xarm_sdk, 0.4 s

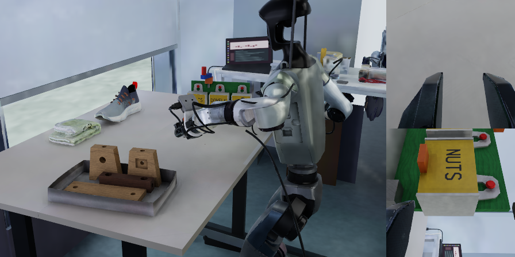R 215 -322 86, 98 -21 -2, 2 0 100, 67. L 258 201 117, 72 -47 -51, -55 -84 0, 24. Camera -339 1240 549, 45 -83 -33, -88 -47 0
right.set_servo_cartesian([214.9, -321.5, 86.3, 91.4, 0.5, 78.0])
right.set_gripper_position(651)
left.set_servo_cartesian([258.4, 200.5, 117.4, 179.8, -59.4, -33.1])
left.set_gripper_position(237)

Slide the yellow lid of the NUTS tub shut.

right.set_servo_cartesian([207.5, -312.7, 90.1, 91.7, 0.8, 78.1])
right.set_gripper_position(660)
left.set_servo_cartesian([258.4, 200.4, 117.6, 179.7, -59.4, -33.0])
left.set_gripper_position(232)
